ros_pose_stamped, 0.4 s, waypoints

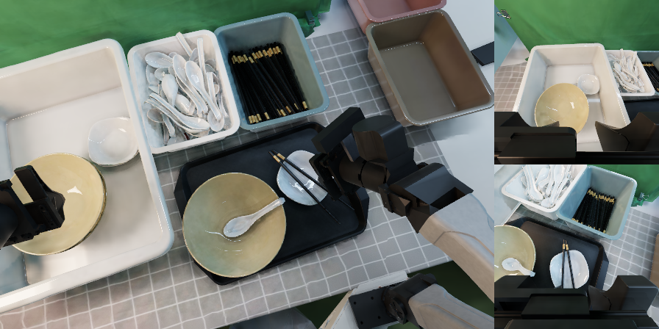R 286 -227 126, 54 24 -81, 43 -90 2, 55. L 333 304 249, 72 0 -69, 1 -100 1, 74. Camera 154 -12 766, 30 -7 -95, -26 -97 -1
right_pose: {position: {x: 0.2863, y: -0.2271, z: 0.1258}, orientation: {x: -0.926, y: -0.213, z: -0.305, w: 0.060}}
right_gripper: {position: 0.0551}
left_pose: {position: {x: 0.3328, y: 0.3038, z: 0.2492}, orientation: {x: 0.920, y: 0.006, z: 0.392, w: 0.002}}
left_gripper: {position: 0.0738}

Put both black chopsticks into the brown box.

right_pose: {position: {x: 0.2764, y: -0.2178, z: 0.1004}, orientation: {x: -0.928, y: -0.243, z: -0.275, w: 0.069}}
right_gripper: {position: 0.0503}
